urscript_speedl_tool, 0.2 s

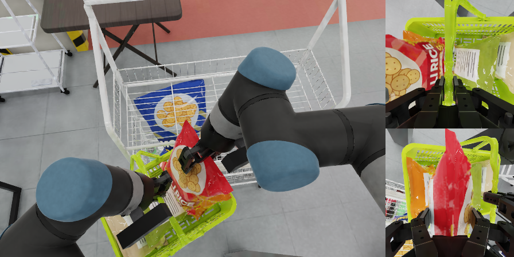R 15 546 169, -33 92 -20, -79 -39 -48, 58. L -78 576 102, 24 96 14, -80 27 -53, 11. Camera 1651, 0 91 42, 100 -1 0

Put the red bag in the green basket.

speedl(in_tool([0.011, -0.090, 0.290, -0.06, 0.02, 0.01]), a=5) # right
rq_move(82) # right
speedl(in_tool([0.000, 0.000, 0.000, 0.00, 0.00, 0.00]), a=5) # left
rq_move(255) # left
